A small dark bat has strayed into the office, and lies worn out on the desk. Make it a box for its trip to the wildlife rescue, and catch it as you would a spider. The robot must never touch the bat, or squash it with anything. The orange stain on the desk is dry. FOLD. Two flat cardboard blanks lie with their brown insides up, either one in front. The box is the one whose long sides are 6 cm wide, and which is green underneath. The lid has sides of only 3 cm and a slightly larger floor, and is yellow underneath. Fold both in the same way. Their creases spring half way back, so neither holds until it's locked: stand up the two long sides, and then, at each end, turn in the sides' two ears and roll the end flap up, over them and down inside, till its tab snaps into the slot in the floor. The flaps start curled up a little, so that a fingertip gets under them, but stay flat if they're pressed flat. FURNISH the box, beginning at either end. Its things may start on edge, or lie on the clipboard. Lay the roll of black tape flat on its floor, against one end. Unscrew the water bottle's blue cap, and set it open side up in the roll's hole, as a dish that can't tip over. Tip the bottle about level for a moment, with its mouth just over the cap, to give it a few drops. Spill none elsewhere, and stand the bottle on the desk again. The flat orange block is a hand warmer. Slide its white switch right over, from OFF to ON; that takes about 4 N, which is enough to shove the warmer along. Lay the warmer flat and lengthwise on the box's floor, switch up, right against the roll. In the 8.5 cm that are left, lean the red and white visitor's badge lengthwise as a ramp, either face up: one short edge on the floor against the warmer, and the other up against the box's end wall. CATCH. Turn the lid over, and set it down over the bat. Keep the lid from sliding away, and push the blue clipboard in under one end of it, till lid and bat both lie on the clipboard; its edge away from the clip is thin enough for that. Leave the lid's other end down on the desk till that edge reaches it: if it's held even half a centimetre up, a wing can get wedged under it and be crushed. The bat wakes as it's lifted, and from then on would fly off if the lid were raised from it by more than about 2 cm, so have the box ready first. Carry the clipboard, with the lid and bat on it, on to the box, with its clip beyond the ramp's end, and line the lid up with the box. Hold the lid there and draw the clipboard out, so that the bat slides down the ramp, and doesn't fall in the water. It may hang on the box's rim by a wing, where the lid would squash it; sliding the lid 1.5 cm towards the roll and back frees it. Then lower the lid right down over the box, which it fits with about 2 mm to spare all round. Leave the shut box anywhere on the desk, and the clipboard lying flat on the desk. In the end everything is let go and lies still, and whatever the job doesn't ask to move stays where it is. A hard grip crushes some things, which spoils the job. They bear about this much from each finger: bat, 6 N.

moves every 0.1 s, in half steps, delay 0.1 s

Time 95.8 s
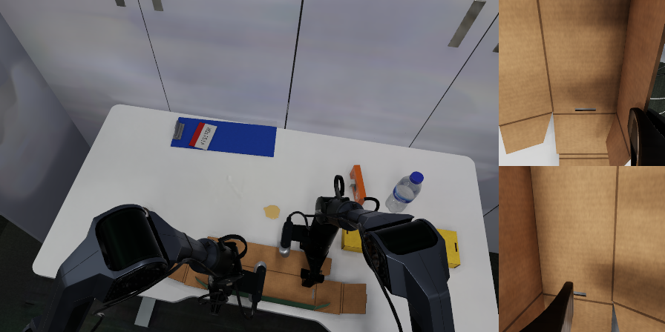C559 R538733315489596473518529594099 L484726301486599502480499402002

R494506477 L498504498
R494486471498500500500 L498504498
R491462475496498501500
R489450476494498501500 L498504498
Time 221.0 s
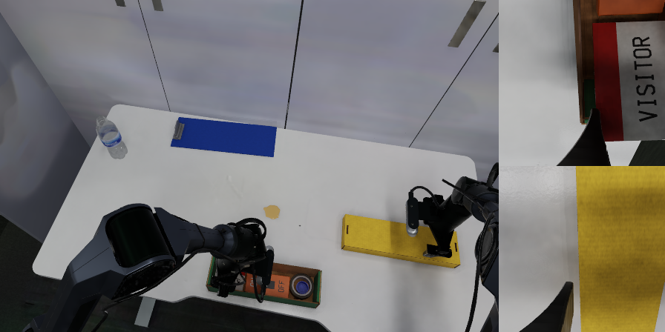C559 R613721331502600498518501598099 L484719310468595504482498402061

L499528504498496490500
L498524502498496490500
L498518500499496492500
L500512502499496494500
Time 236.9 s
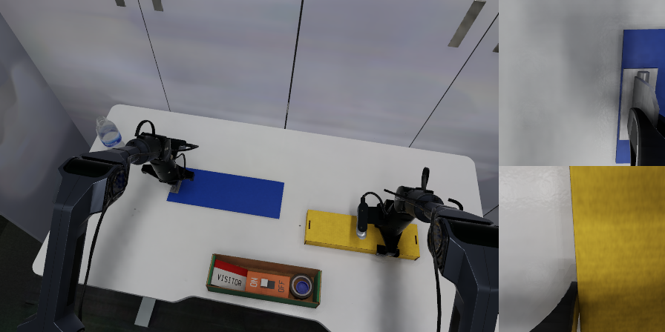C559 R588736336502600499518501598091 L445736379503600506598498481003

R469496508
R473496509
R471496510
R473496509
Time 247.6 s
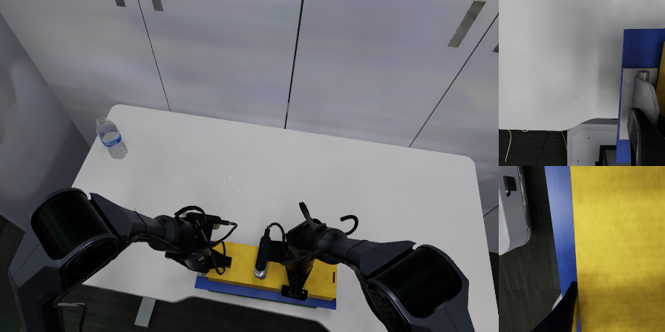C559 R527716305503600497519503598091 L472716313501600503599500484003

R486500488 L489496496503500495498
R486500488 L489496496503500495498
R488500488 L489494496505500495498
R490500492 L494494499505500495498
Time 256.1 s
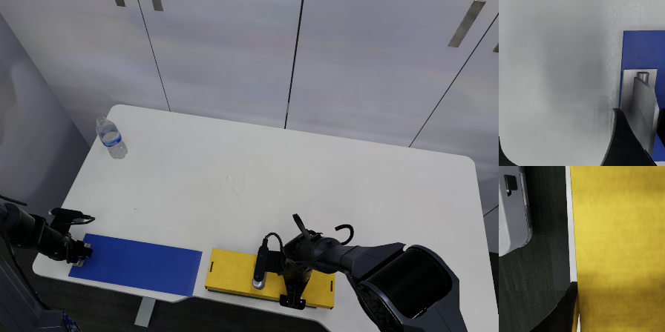C559 R526719302503600498518501598091 L387736325504600505599497483029

R489506498 L496500499
R497508496 L496470499502500500500
R497508494 L498440498
R497508496 L498436498504500499500
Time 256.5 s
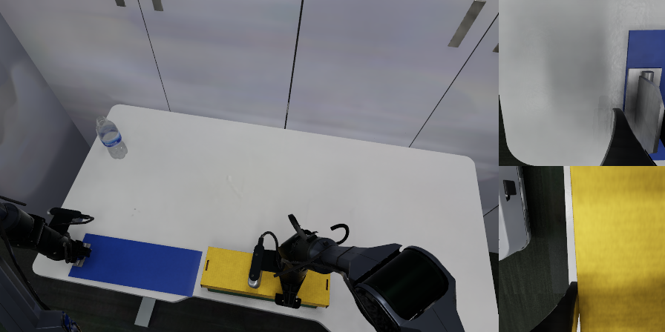C559 R524719303502600499518501598091 L385734326502600506599499483030

R499506496 L501432496500500498511
L500434492496500499512
L498436490494498499506
L497454493
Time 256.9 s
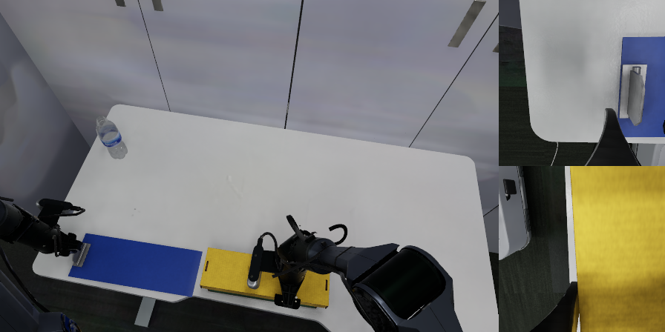C559 R523720302502600499518501598091 L384723327502600507599499483041

L493462497498498498519
L490462502500500500519
L489462504500500500508
L489466504
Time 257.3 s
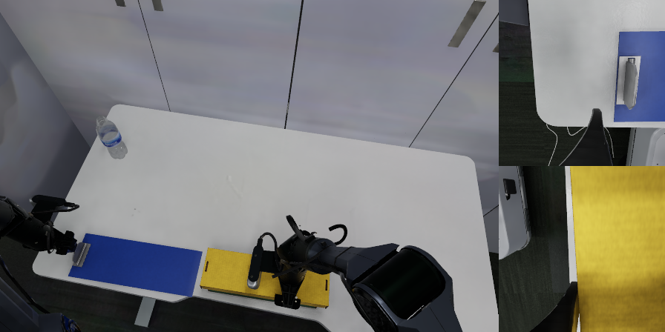C559 R523720302502600499518501598091 L383718326503600505599498483059

L490470502
L490472502
L493472503
L491474504
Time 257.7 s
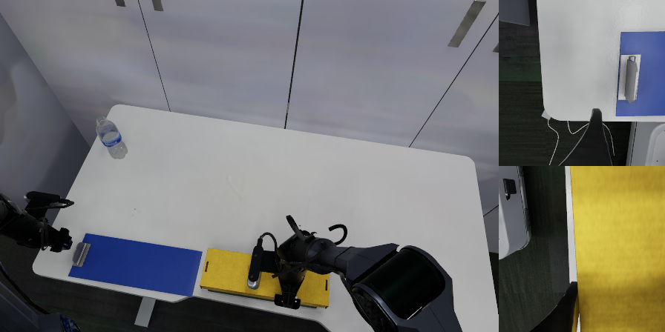C559 R523720302502600499518501598091 L382714326503600505599498483059

L493474503
L494480501
L496486501
L496488501
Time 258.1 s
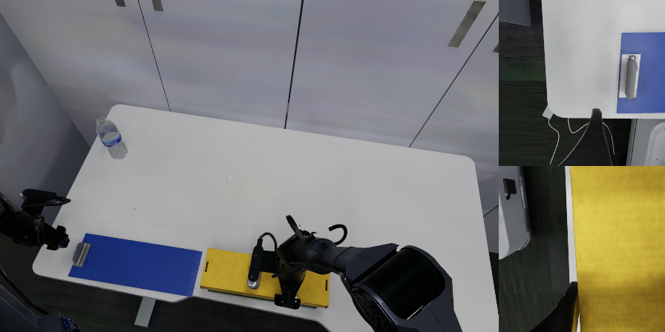C559 R523720302503600499518501598091 L381712326503600505599498483059

L496490503
L498490502
L498490502
L498492502
L498494502
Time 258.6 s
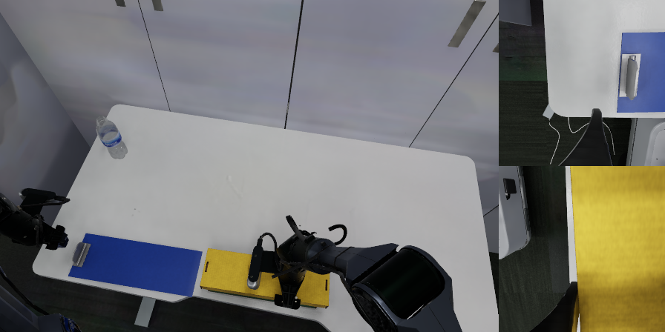C559 R523720302503600499518501598091 L381712326503600505599498483059

hold
hold
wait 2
R498500500504500499490
R498500500506500499490
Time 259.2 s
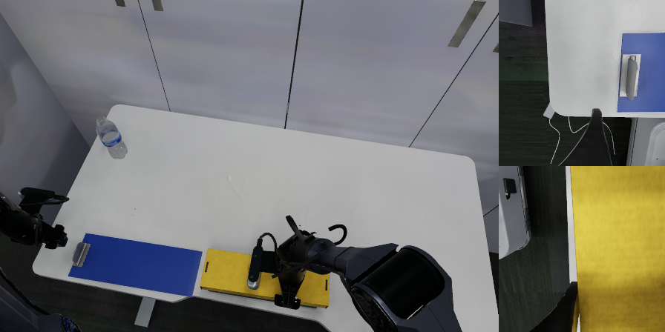C559 R523720302503600499517501598091 L381711327503600505599498483059

R498500498508502499490
R498500500510502498490
R496498501512502500490
R496498501512502500490
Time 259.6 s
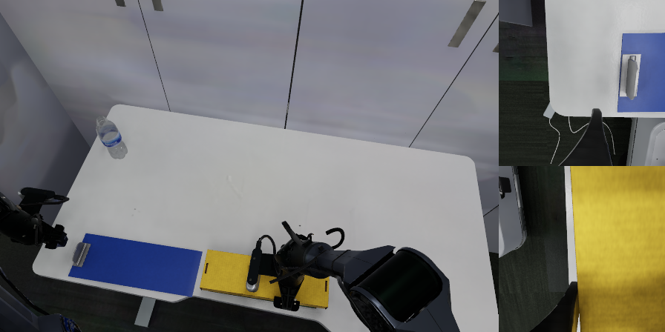C559 R523721302504600502517497598091 L381711327503600505599498483059

R496496501508502500490
R498496500
R499494504
R500494508
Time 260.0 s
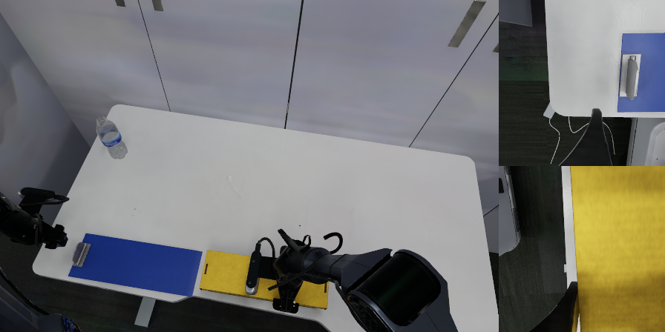C559 R523721302505600506518493598091 L381711327503600505599498483059

R500494512
R499494515
R501494514
R499494515
R496500513
R496506513
R498506513
R498512511
R498516511
R498516509
R499516506
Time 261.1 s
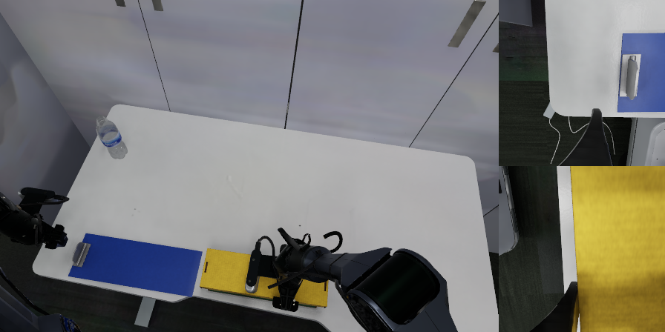C559 R523721303505600507518493598091 L381711327503600505599498483059

R499516504
R498516502
R498516502
R498516500
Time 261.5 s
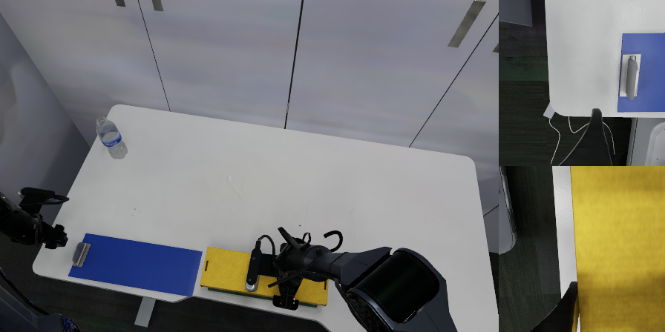C559 R523721304505600507518492598091 L381711327503600505599498483059

R498514500
R498514498
R498516498
R498514498
R500514498
R500516498
R500516498
R498514498
R499508496
R499500494
R499494492
R499488492
R499488492496500501490
R499488496494500501490
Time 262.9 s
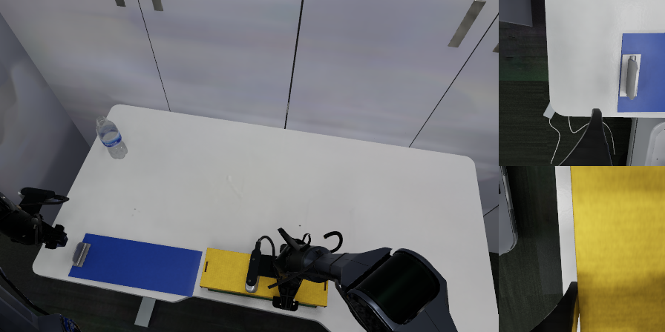C559 R523721303505600507518493598091 L381711327503600505599498483059

R498488500493500503490
R499488504493500503490
R499488504490500502490
R499488504490500502490
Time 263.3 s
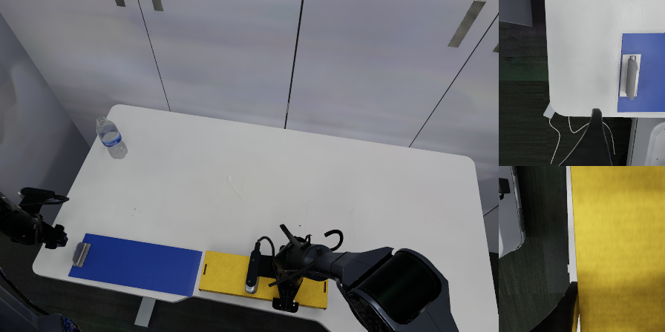C559 R523721302504600502517497598091 L381711327503600505599498483059

R499490504494502501490
R499490506
R501492506
R501492506
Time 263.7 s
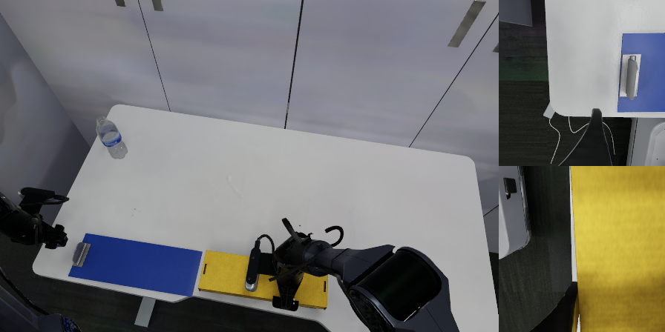C559 R522720302503600499517500599091 L381711327503600505599498483059

R501492506
R499492506
R499492506
R499494506
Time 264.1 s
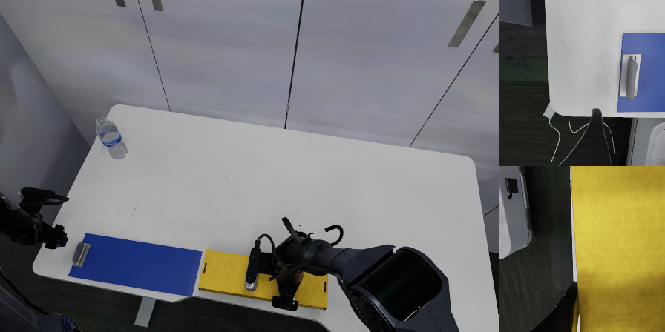C559 R522720301504600498518501598091 L381711327503600505599498483059

R499496504
R499496504
R499496504
R499496504
R496496503
R498498502
hold
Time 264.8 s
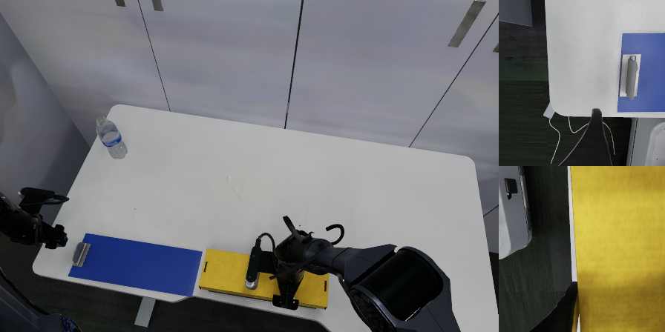C559 R523719302504600498518501598091 L381711327503600505599498483059

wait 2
R498498500504498501490
R498498502508500500490
R500498500512500500490
R502500500514500497490
R498500498514500499490
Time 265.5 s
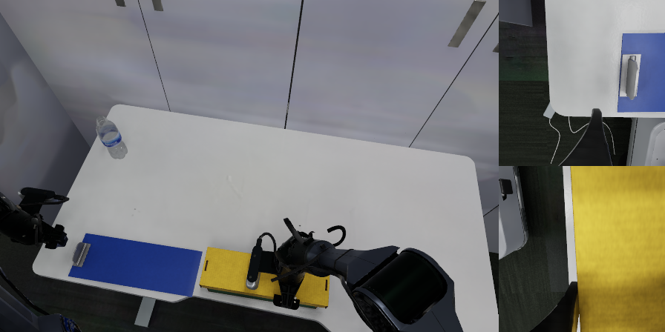C559 R523719302504600502519497598091 L381711327503600505599498483059

R498500498514500499490
R496502499510498500490
R496506499
R498508500
